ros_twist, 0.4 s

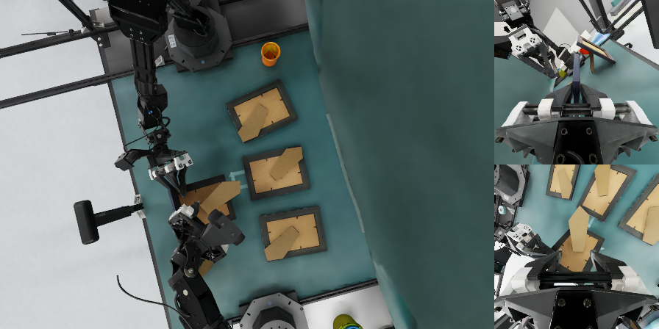R -89 -66 193, 21 42 -88, 46 -84 -29, 65. L -147 5 154, 12 -99 -12, -71 0 -71, 13. Camera 36 2 940, 1 4 -100, 97 -26 0

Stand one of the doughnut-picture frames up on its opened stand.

right_twist: {linear: {x: 0.018, y: 0.014, z: -0.005}, angular: {x: -0.09, y: -0.01, z: -0.01}}
right_gripper: {position: 0.065}
left_twist: {linear: {x: -0.045, y: -0.038, z: 0.083}, angular: {x: -0.02, y: 1.10, z: -0.05}}
left_gripper: {position: 0.000}
